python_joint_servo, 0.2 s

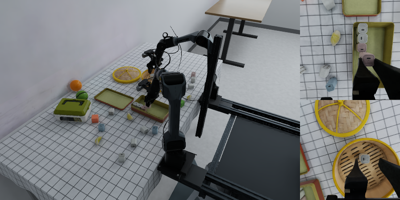R joints 6 101 -73 -4 46 27, 405 -271 96, 30 -8 -95, -29 -96 -1, 54. L joints -52 98 -65 19 51 -60, 258 53 83, 30 -1 -95, -6 -100 -1, 29. Camera -213 932 875, 37 -70 -61, -88 -47 1
right.servo_j([0.105, 1.757, -1.282, -0.074, 0.809, 0.469])
right.gripper.move(0.054)
left.servo_j([-0.908, 1.703, -1.130, 0.323, 0.882, -1.043])
left.gripper.move(0.029)

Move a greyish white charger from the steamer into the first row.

right.servo_j([0.106, 1.769, -1.249, -0.082, 0.765, 0.477])
right.gripper.move(0.055)
left.servo_j([-0.921, 1.696, -1.113, 0.326, 0.877, -1.061])
left.gripper.move(0.017)
